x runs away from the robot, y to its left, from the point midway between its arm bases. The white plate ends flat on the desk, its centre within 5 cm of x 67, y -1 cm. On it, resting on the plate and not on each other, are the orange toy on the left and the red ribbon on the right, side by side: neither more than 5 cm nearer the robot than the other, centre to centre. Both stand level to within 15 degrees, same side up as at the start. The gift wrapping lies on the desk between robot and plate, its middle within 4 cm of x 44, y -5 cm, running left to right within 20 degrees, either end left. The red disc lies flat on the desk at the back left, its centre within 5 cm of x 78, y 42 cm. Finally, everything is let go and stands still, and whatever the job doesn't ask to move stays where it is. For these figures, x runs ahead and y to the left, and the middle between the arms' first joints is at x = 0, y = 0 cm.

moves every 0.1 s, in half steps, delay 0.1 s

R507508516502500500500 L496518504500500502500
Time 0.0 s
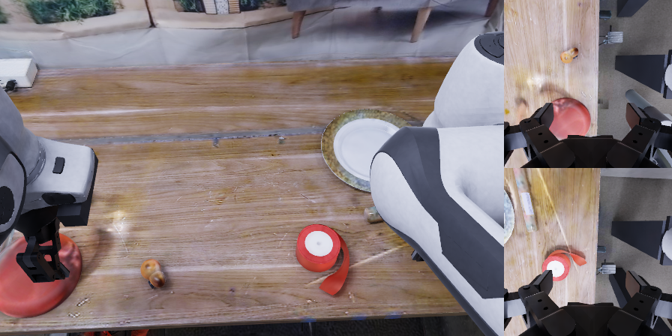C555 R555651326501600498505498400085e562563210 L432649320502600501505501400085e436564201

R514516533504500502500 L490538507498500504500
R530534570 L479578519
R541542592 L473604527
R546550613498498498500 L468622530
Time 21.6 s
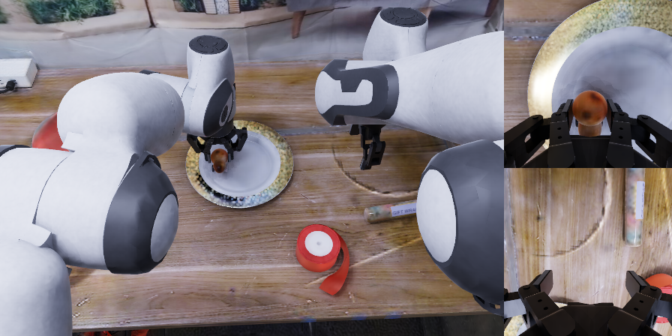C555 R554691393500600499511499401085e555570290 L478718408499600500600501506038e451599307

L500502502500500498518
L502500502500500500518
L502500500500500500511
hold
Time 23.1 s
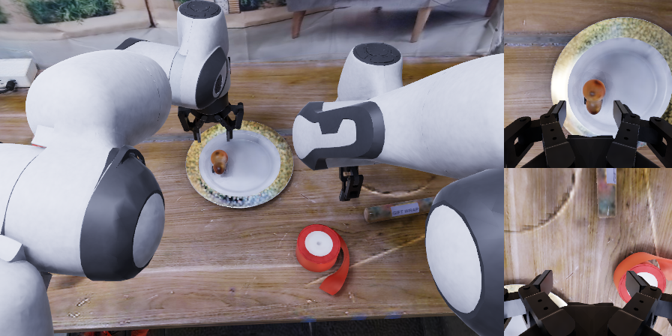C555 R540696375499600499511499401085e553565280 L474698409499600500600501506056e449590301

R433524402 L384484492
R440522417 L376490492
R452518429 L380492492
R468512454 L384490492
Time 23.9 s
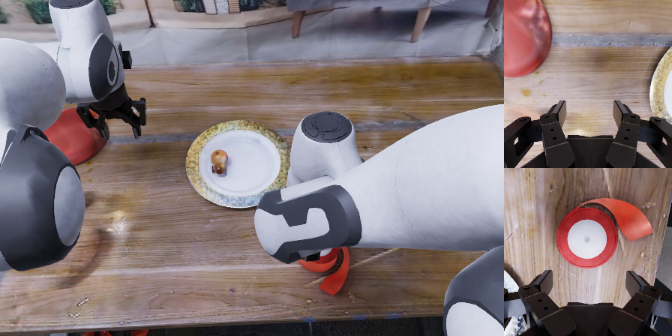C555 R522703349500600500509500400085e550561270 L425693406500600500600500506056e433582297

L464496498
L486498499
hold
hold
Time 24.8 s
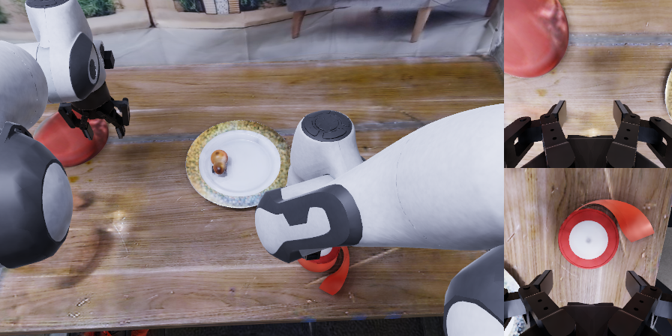C555 R522703350500600500509500400085e550561270 L418692405500600500600500506056e430582296

R498548504
R498554506
R498554502
R498552502
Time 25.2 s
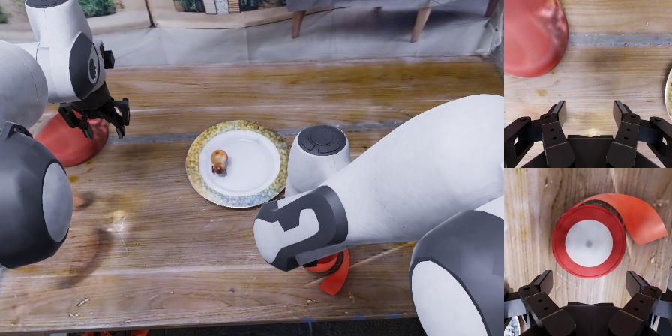C555 R522713350501600499509499400085e547564278 L418692405500600500600500506056e430582296

R504540502
R510530505
R516512505
R518504503
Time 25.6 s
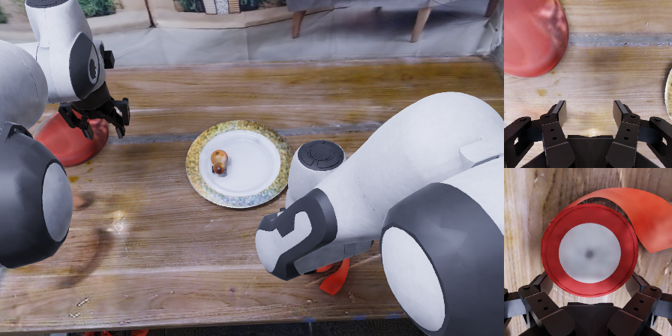C555 R523721350501600500509499400085e545568284 L418692405500600500600500506056e430582296

R512498501500500502460
R504496498500500502460
R498494498500500502460
R498498496500500500460
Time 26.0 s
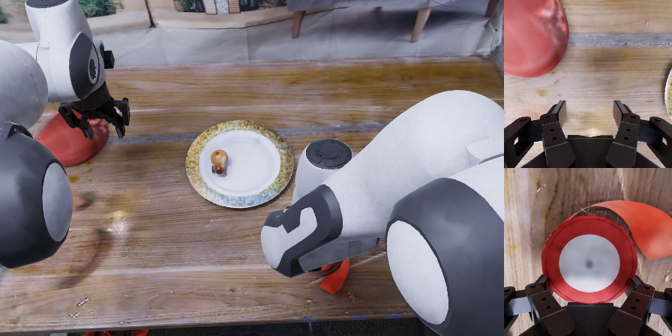C555 R525720351500600499509499400076e546568284 L418692405500600500600500506056e430582296

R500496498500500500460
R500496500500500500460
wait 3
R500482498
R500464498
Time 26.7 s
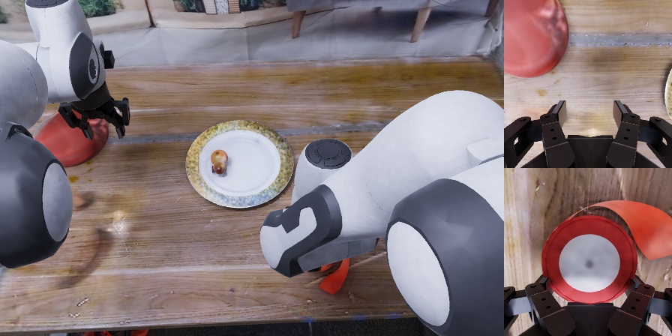C555 R525720351500600499509499400076e547567283 L418692405500600500600500506056e430582296

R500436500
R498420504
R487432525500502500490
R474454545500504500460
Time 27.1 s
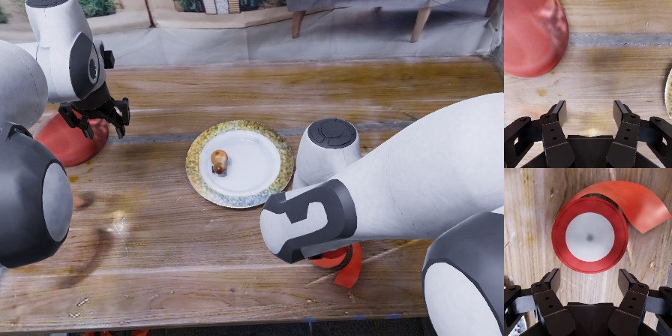C555 R524706352500600500509500400063e549563276 L418692405500600500600500506056e430582296

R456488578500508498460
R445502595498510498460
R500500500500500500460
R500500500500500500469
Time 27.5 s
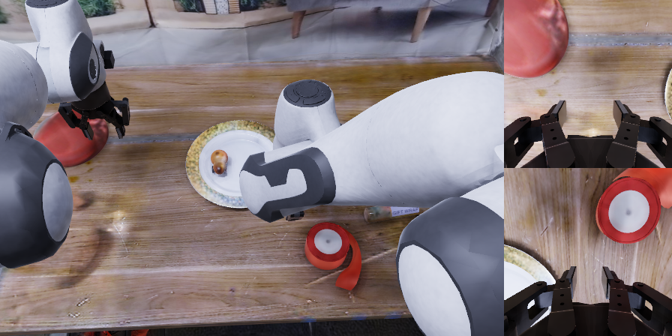C555 R516703366500600500505500400026e547566280 L418692405500600500600500506056e430582296

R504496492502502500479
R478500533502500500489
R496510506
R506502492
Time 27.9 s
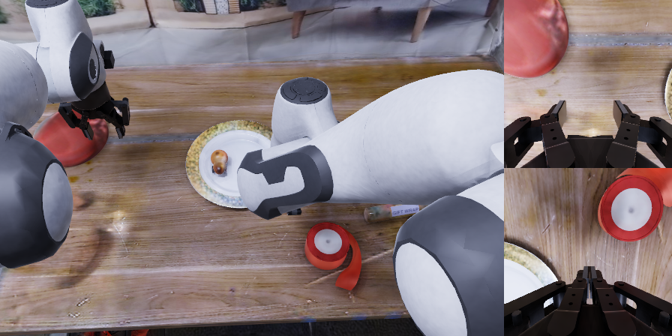C555 R516703366500600500504500400001e546566280 L418692405500600500600500506056e430582296

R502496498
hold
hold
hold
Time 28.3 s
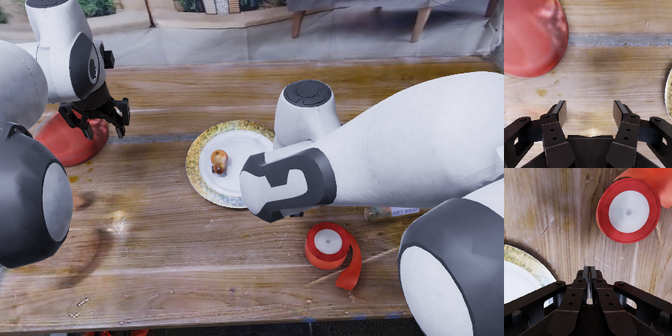C555 R517702365500600501504501400001e547565279 L418692405500600500600500506056e430582296

R511504485498494500540
R522506469496488500540
R537504446496482500540
R543502434500478502540
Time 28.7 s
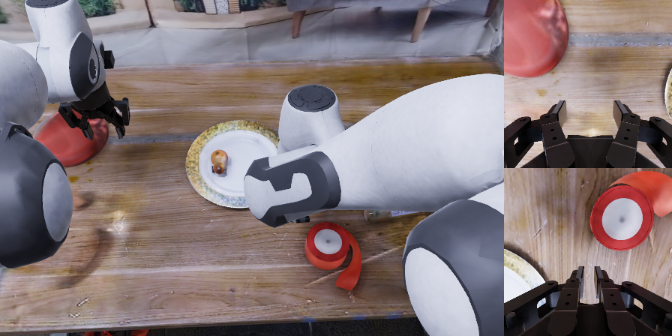C555 R520703361501600498511498401018e548564278 L418692405500600500600500506056e430582296

R535502444502482502540
R524504461502488502540
R507502486500494500540
R502500498500500500534
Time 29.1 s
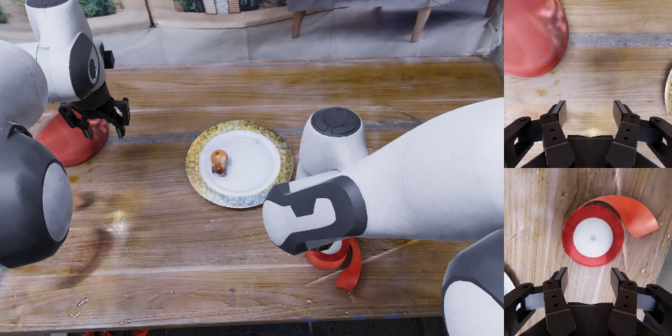C555 R526704351501600498522498403056e551561272 L418692405500600500600500506056e430582296

R500500500500500500525
R500500500500500500515
R500500500500500500506
hold
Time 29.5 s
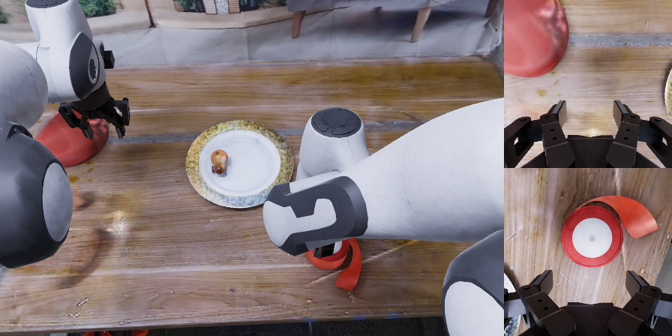C555 R526704351501600498522498403085e551561272 L418692405500600500600500506056e430582296

hold
R502518496502500500500
R506538494
R506560494
R504566498
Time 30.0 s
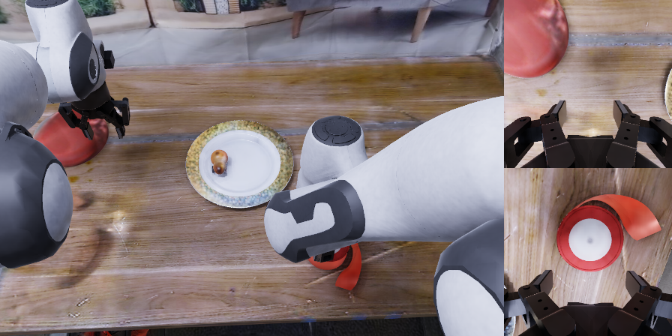C555 R527709350501600499522499403085e550563275 L418692405500600500600500506056e430582296

R504558504
R506552504
R516528507
R522508507
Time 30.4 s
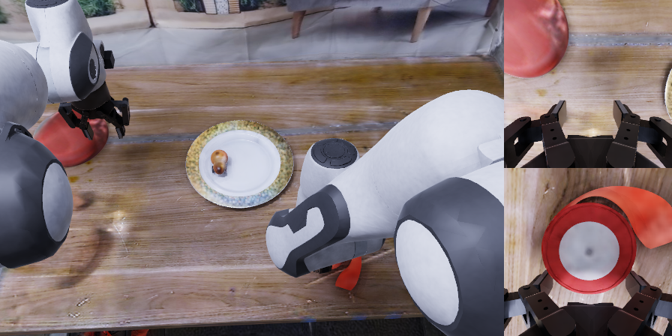C555 R528721350501600499522499403085e548567284 L418692405500600500600500506056e430582296

R516494507502500502460
R506494502502500502460
R498498496500500500460
R496500496500500500460
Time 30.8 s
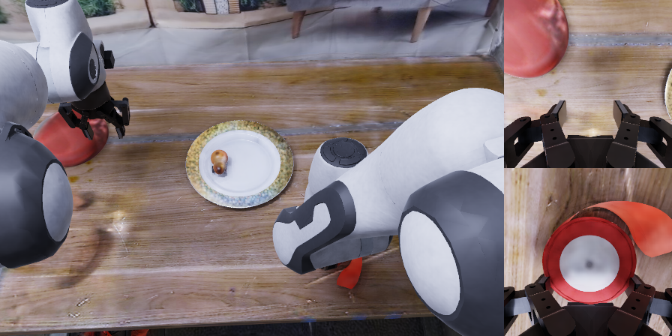C555 R531720352500600500522500403076e549568285 L418692405500600500600500506056e430582296

R498500498500500500460
R500500498500500500460
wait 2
R500482498
R500464498
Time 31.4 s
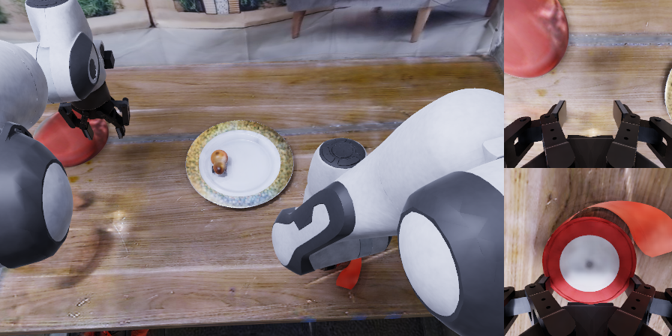C555 R531720351500600500522500403076e549567283 L418692405500600500600500506056e430582296

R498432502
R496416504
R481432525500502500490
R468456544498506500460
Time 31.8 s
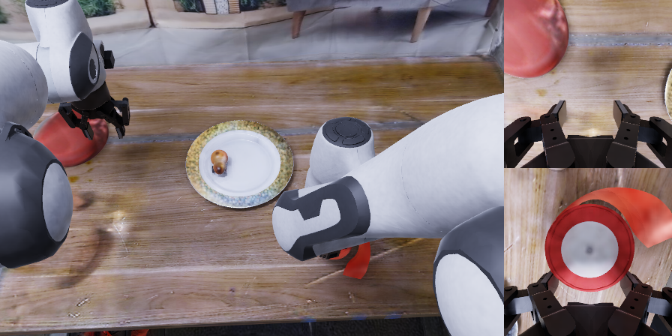C555 R530706353500600500522500402068e551563276 L418692405500600500600500506056e430582296

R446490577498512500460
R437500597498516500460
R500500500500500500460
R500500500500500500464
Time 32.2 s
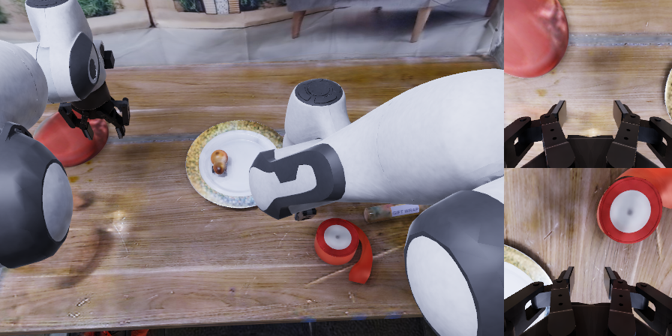C555 R520703367500600499516499401031e548566280 L418692405500600500600500506056e430582296

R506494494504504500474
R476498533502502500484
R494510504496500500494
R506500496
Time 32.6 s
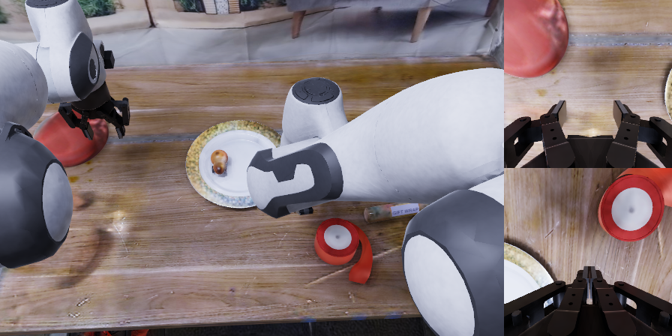C555 R520703366500600500515500401001e548566281 L418692405500600500600500506056e430582296

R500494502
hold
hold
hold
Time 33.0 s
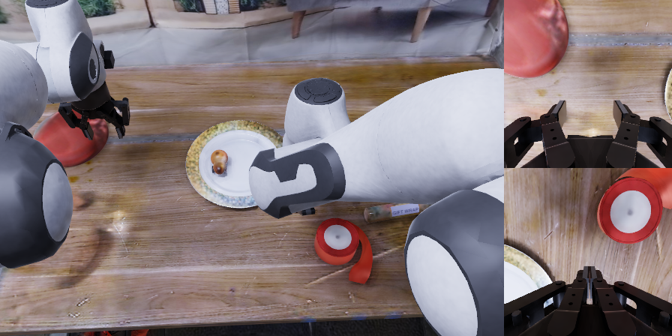C555 R521703366500600500515500401001e548565280 L418692405500600500600500506056e430582296

hold
R513502487498504500540
R525502475496508498540
R544502460498514498540
R553500453500516500540
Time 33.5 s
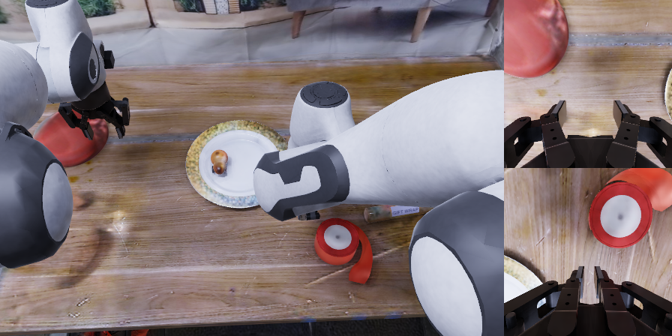C555 R524703363500600498510498401018e549565279 L418692405500600500600500506056e430582296

R544502458502512500540
R530502471502510500540
R509500490502504500540
R502500498500500500534
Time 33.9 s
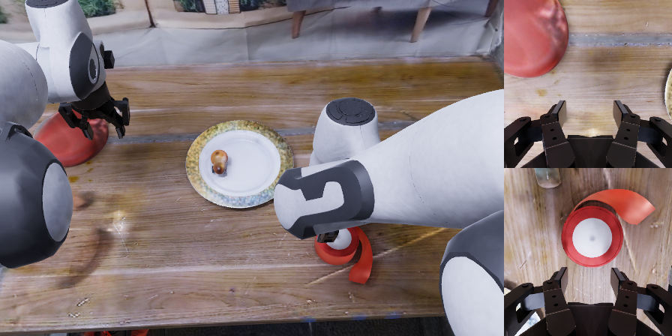C555 R532704356500600498502498400056e552562274 L418692405500600500600500506056e430582296

R500498500500500500525
R500498500500500500515
R500498500500500500506
hold
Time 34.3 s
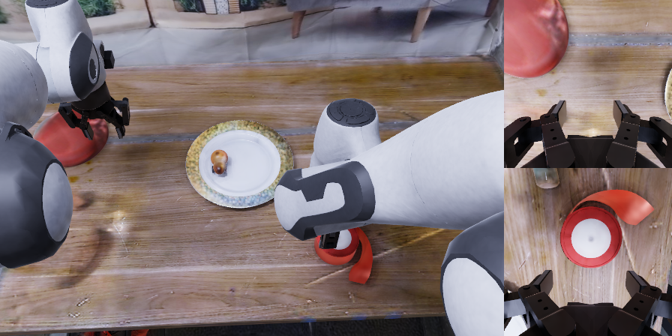C555 R532704356500600498502498400085e552562274 L418692405500600500600500506056e430582296

hold
R504518500502508500500
R506538500504516500500
R504560500504510500500
R500566500
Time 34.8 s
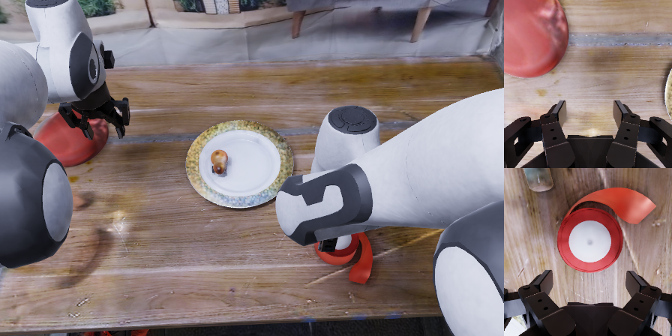C555 R533709356500600499495499400085e551564277 L418692405500600500600500506056e430582296

R500558502
R504554504
R514532503
R522514503
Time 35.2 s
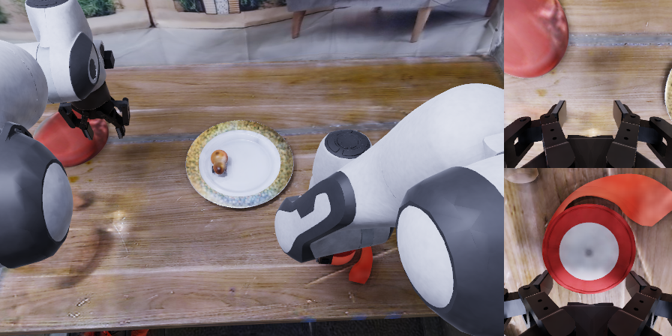C555 R533721355500600500495500400085e549568286 L418692405500600500600500506056e430582296

R526496501
R524496497
R512500495
R504500498
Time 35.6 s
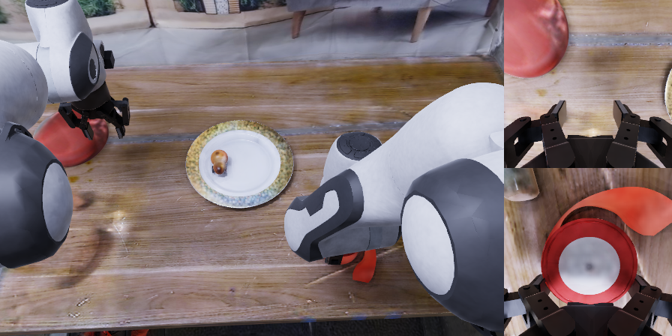C555 R538721355500600500495500400085e550569287 L418692405500600500600500506056e430582296

R498498500500500500460
R500498500500500500460
R500498500500500500460
R500500500500500500460
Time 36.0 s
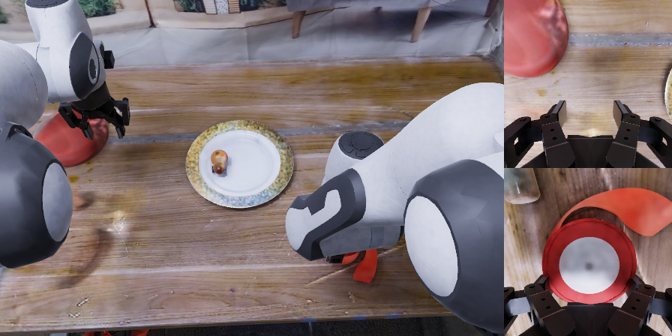C555 R538721355500600500495500400077e551569286 L418692405500600500600500506056e430582296

R498500500500500500460
R498500500500500500460
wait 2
R500496500
R500492500
R500488500
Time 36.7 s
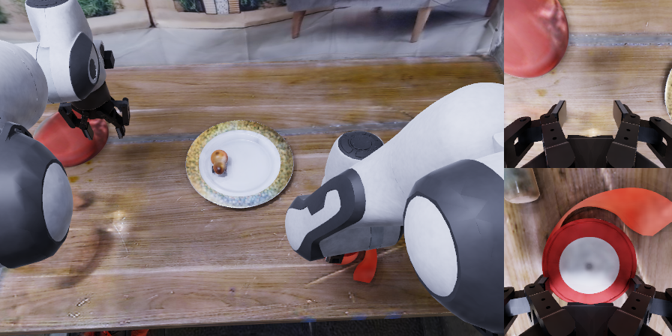C555 R538721355500600500495500400077e551569286 L418692405500600500600500506056e430582296

R500488500
R500494498
hold
hold
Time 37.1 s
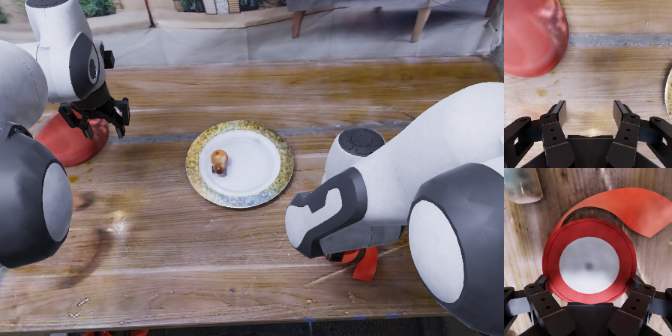C555 R538719355500600499495499400077e551568285 L418692405500600500600500506056e430582296

hold
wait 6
R494498508
R487494515
R479492527500502500490
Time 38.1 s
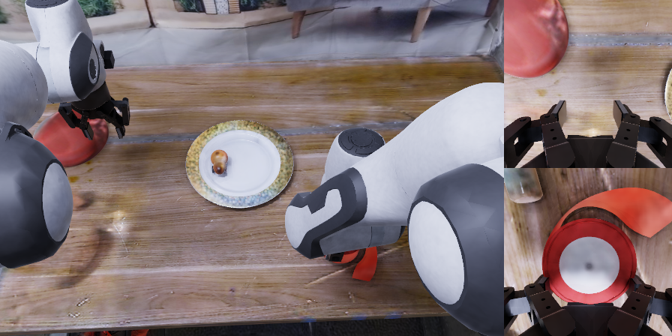C555 R537719356500600500495500400077e551568285 L418692405500600500600500506056e430582296

R474492533498504500490
R468490542
R461486550498504500490
R453482558500506500490
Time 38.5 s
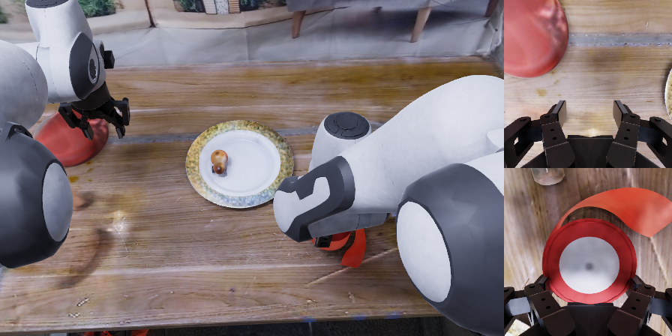C555 R532716363500600500493500400077e549569287 L418692405500600500600500506056e430582296

R451484560
R449494563498504498490
R449500565498506498490
R446504569498506498490
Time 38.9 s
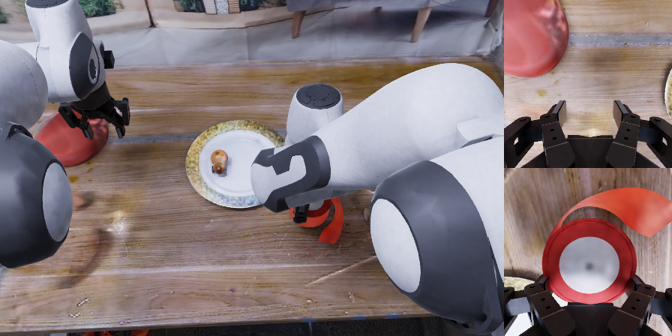C555 R521713376500600500489500401077e545573291 L418692405500600500600500506056e430582296

R446504567
R448502567498504500490
R448502567498506500490
R447502565498506500490
